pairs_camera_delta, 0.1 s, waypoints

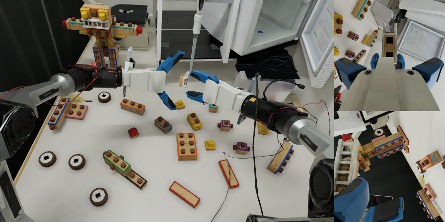R 81 -86 727, -62 -38 69, -13 92 38, 48. L 47 -93 723, 93 -2 38, 12 -93 -36, 29. Camera 705, 5 -66 -75

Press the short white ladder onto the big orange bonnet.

R: position x=-4 y=-5 z=+13 rotation rx=-0.3 ry=+0.9 rz=+0.8 grip=+1 | L: position x=+0 y=+1 z=+0 rotation rx=+0.3 ry=-0.1 rz=+0.2 grip=-29
